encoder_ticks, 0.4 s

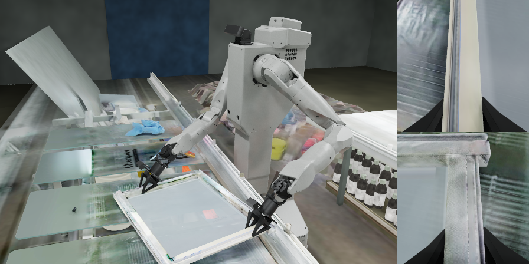R joints -33 12 43 54 -41 -34 -39, 710 211 50, 68 12 -72, 17 -99 -1, 37. L joints -38 42 31 -92 43 31 13, 388 696 53, 70 12 -70, 17 -99 1, 36. Camera 977 1693 880, -33 -88 -34, -94 35 0
1678,2188,2536,2658,1586,1663,1604,37,1620,2526,2402,999,2534,2397,2199,36

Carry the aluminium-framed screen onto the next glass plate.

1654,2188,2591,2640,1514,1697,1562,0,1633,2560,2394,1056,2530,2383,2240,0
